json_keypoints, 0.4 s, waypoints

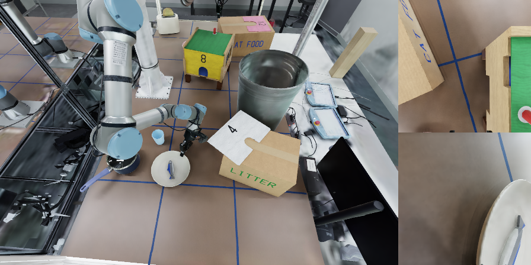R 283 -629 29, -35 -60 -72, -37 -61 70, 4. L 488 389 393, 0 -1 -100, -28 -96 1, 36. Camera 413 -1126 991, -3 57 -82, 100 5 0
{"right": {"points": [325.8, -557.2, 115.2, 287.8, -621.6, 20.5, 278.7, -636.6, 37.6]}, "left": {"points": [488.2, 390.2, 512.6, 479.7, 361.7, 393.0, 495.6, 415.6, 392.2]}}

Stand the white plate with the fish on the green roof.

{"right": {"points": [325.9, -557.2, 115.2, 287.0, -622.9, 22.1, 279.6, -635.2, 36.0]}, "left": {"points": [491.8, 403.8, 515.5, 483.6, 375.1, 396.0, 499.4, 429.0, 395.1]}}
